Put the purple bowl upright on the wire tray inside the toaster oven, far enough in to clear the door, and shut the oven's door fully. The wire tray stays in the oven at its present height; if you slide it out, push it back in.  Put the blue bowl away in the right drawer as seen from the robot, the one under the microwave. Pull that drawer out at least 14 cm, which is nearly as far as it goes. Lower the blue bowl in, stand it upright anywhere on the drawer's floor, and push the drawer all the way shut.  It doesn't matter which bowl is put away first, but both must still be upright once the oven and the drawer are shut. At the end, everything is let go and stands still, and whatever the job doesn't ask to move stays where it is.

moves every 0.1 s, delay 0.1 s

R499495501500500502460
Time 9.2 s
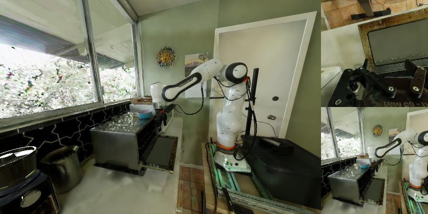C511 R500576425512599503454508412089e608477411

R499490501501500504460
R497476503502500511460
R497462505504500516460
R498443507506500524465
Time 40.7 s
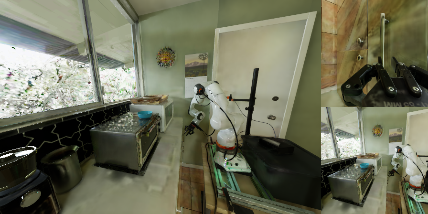C511 R570645526433572481426436520030e600501469

R485528506
R492521505501500497500
R497513505501500497500
R500507504502500497500
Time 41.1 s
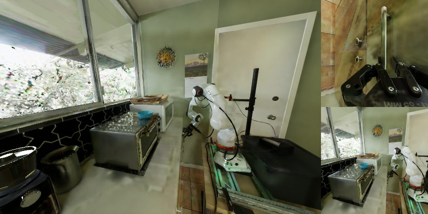C511 R565651526433571480426436520030e598505473

R502504504502500498500
R502503503502500498470
R501502502501500498470
R501502501501500498473
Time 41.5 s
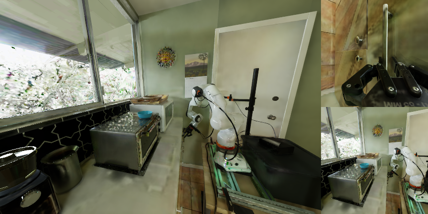C511 R565652527433572481425436519017e598506473

R499501501501500499483
R504500499501500499487
R509500498501500499487
R525500494501500499487
R541500490
R561500484
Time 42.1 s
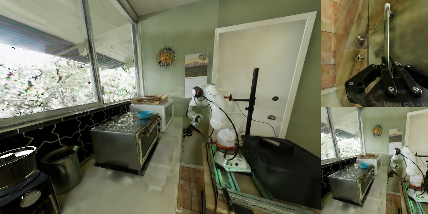C511 R566652527433572481425436519013e598506474

R578500480
R590500477
R596500475
R592500477500500497490
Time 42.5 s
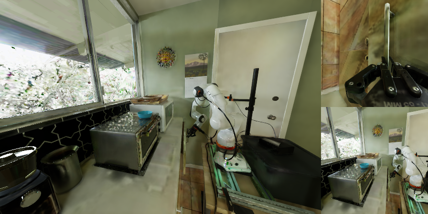C511 R582652523432571481426435519013e604505474

R584500479500500497490
R566500484500500497490
R550500488
R537500492
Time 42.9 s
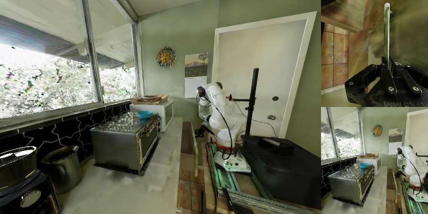C511 R601652518433572482426435519013e610505475

R529500494
R525499495
R525499495
R525499495
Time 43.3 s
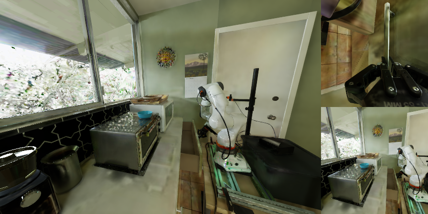C511 R607652517433572482426436519013e613505475

R525499495
R525499495
R525499495
R525499495
R525499495
R525499495
R525499495
R520499496499499498517
R515500497499499498517
R512496498499499498517
R505491498499499499508
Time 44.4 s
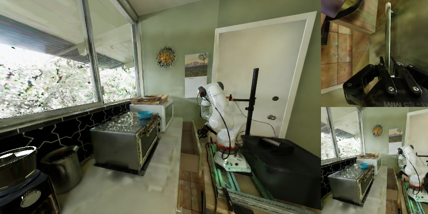C511 R609652517434573483425436520030e613504475

R509479495
R516466492499498498500
R514442496497498492500
R506421500495499487500
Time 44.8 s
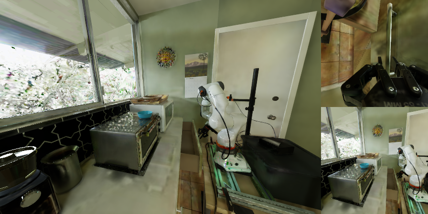C511 R612650518435574482424438518030e613502472

R493406502494499482500
R483399502495499479500
R470403492496498480500
R463411483498498482500
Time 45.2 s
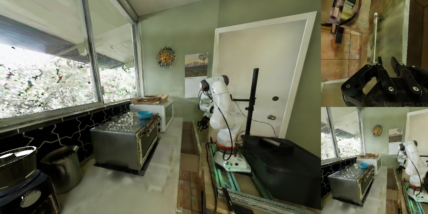C511 R611626523450583477414453517030e612490457

R452421469500497486500
R445429460501496488500
R439434453501494490500
R437435450501493490500
